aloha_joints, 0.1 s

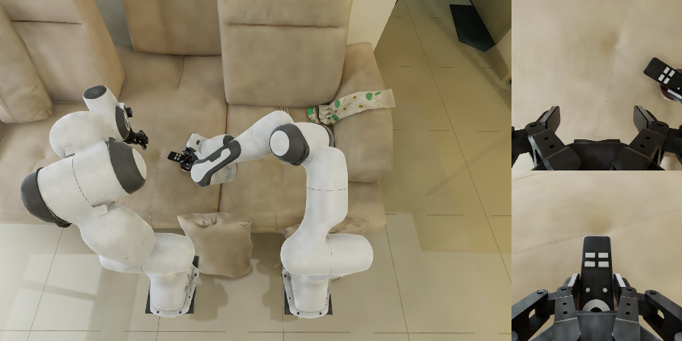R joints 3 54 42 -119 0 196 -96, 481 260 50, 22 67 -71, 95 -31 0, 39. L joints -1 -1 25 -139 1 138 -34, 442 441 183, 0 0 -100, 20 -98 0, 85. Camera -184 -37 1194, 47 -1 -88, 0 -100 2
[-0.022, -0.025, 0.430, -2.433, 0.020, 2.412, -0.601, 1.00, 0.046, 0.948, 0.734, -2.073, -0.003, 3.428, -1.672, 0.46]

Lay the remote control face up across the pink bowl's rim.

[-0.022, -0.025, 0.430, -2.433, 0.020, 2.412, -0.601, 1.00, 0.049, 0.938, 0.732, -2.078, 0.000, 3.424, -1.671, 0.00]
